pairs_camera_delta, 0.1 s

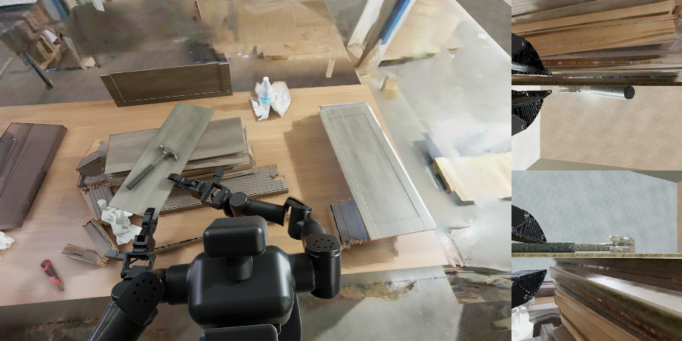R -370 38 1232, -92 -32 24, 2 55 83, 31. L -424 173 1141, 4 -83 55, -2 -55 -83, 30. Camera 1289, -2 -55 -83

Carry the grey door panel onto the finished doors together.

R: position x=-1 y=+0 z=+0 rotation rx=+0.0 ry=+0.0 rz=+0.1 grip=-31 | L: position x=+0 y=+0 z=+2 grip=-30
